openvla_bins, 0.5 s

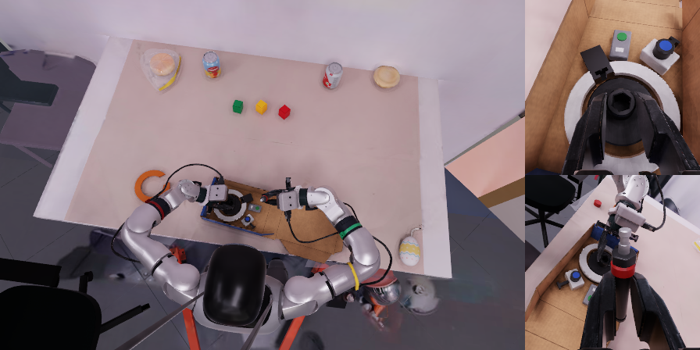R 10 68 932, -92 5 40, -8 -99 -7, 13. L -107 95 1055, 76 28 59, -6 93 -36, 26. Camera 1057, 2 -36 -93

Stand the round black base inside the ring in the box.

137 130 130 139 139 111 0 128 127 128 128 129 128 1
